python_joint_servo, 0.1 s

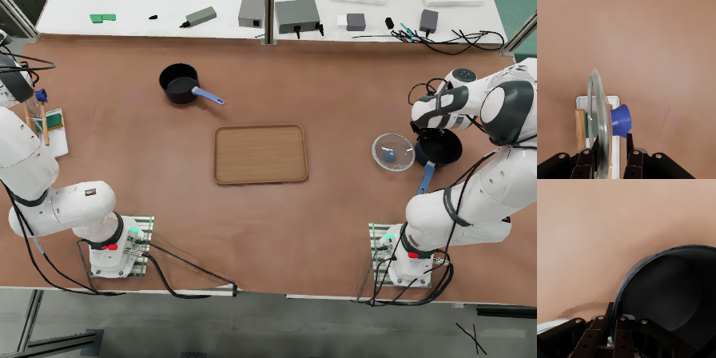R joints -7 7 -5 -149 -8 154 25, 418 -634 71, -4 -9 -100, -49 -86 9, 7. L joints 21 26 21 -97 -15 117 24, 528 912 200, 3 -9 -100, 37 -92 9, 31. Camera -224 -22 1153, 38 0 -93, 2 -100 1
right.servo_j([-0.129, 0.115, -0.090, -2.597, -0.146, 2.684, 0.429])
right.gripper.move(0.007)
left.servo_j([0.367, 0.454, 0.366, -1.691, -0.261, 2.048, 0.423])
left.gripper.move(0.031)

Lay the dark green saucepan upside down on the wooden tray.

right.servo_j([-0.125, 0.029, -0.088, -2.601, -0.140, 2.602, 0.423])
right.gripper.move(0.000)
left.servo_j([0.403, 0.483, 0.371, -1.656, -0.270, 2.036, 0.461])
left.gripper.move(0.065)
